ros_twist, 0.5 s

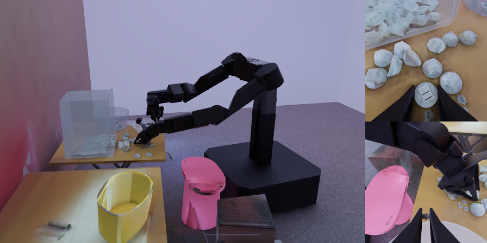R 577 -50 91, 9 87 -49, 100 -10 0, 10. L 715 16 13, 65 -46 -60, -58 -81 -1, 32. Camera 1066 1754 772, -32 -88 -34, -94 34 0

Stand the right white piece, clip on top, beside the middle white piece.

right_twist: {linear: {x: 0.000, y: 0.000, z: 0.000}, angular: {x: 0.00, y: 0.00, z: 0.00}}
right_gripper: {position: 0.005}
left_twist: {linear: {x: -0.032, y: 0.010, z: 0.075}, angular: {x: 0.01, y: 0.01, z: -0.11}}
left_gripper: {position: 0.026}
